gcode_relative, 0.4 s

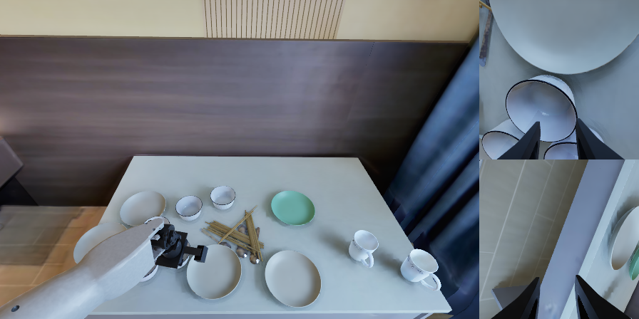R 191 -217 92, 58 30 -76, 67 35 65, 30. L 536 246 129, 24 -4 -97, -95 17 -25, 30. Base. Head 0 40. Camera 153 60 867, 76 -1 -65, 0 -100 1

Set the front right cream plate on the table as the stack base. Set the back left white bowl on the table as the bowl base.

T1 G91 G1 X0.0 Y0.0 Z0.0 A0.0 B0.0 C0.0 S29.4
T2 G91 G1 X0.0 Y0.0 Z0.0 A0.0 B0.0 C0.0 S31.1
M100 (base) 20.1 0.4 0.2
